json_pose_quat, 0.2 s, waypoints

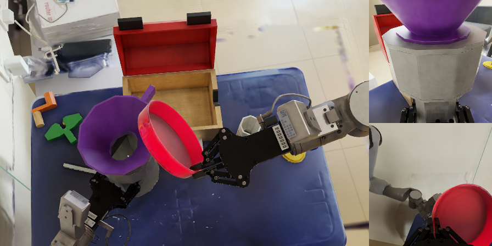R 306 -27 384, -18 96 -19, 97 21 9, 3. L 393 103 129, 76 -63 -18, -64 -77 1, 54. Camera 153 12 988, 36 -5 -93, -14 -99 0
{"right": {"position": [0.306, -0.027, 0.384], "rotation": [0.470, -0.464, -0.618, -0.427], "gripper": 0.003}, "left": {"position": [0.393, 0.103, 0.129], "rotation": [0.221, 0.722, -0.259, 0.602], "gripper": 0.054}}

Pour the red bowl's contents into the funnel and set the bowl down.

{"right": {"position": [0.300, -0.045, 0.356], "rotation": [0.431, -0.466, -0.652, -0.414], "gripper": 0.000}, "left": {"position": [0.393, 0.102, 0.129], "rotation": [0.223, 0.723, -0.256, 0.602], "gripper": 0.038}}
